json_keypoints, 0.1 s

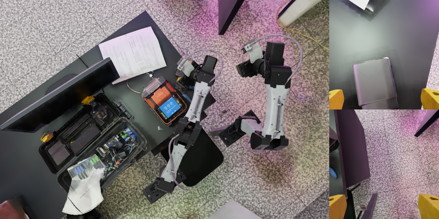R 228 -361 273, 48 -6 -87, -12 -99 0, 64. L 380 -171 39, 55 17 -82, 32 -95 2, 70. Camera 168 108 1429, 9 -7 -99, -59 -81 0
{"right": {"points": [170.5, -354.2, 378.2, 233.4, -319.2, 273.4, 223.3, -402.5, 273.1]}, "left": {"points": [313.4, -191.9, 136.8, 393.9, -214.4, 39.5, 365.3, -128.6, 38.1]}}

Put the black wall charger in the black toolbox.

{"right": {"points": [170.6, -354.2, 378.2, 233.4, -319.4, 273.4, 223.4, -402.2, 273.1]}, "left": {"points": [323.2, -186.0, 124.9, 402.3, -205.8, 26.1, 371.7, -121.4, 25.5]}}
